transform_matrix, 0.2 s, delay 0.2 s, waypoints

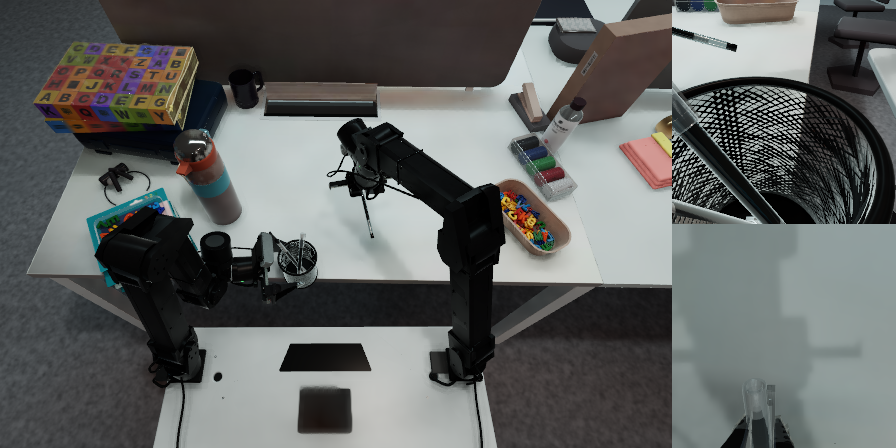R 393 -89 101, 25 4 -97, 18 -98 1, 11. L 214 70 58, 15 -97 -18, -99 -16 2, 88. Camera -138 -27 874, 49 0 -87, 0 -100 -1
right matrix: 0.950 0.184 0.251 0.393 0.180 -0.983 0.040 -0.089 0.254 0.007 -0.967 0.101; gripper: 0.011
left matrix: 0.046 -0.987 0.154 0.214 -0.174 -0.160 -0.972 0.070 0.984 0.018 -0.179 0.058; gripper: 0.088

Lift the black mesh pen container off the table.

right matrix: 0.897 0.248 0.367 0.393 0.234 -0.969 0.083 -0.079 0.376 0.012 -0.926 0.151; gripper: 0.000
left matrix: 0.049 -0.984 0.170 0.220 -0.174 -0.176 -0.969 0.064 0.983 0.018 -0.180 0.058; gripper: 0.062
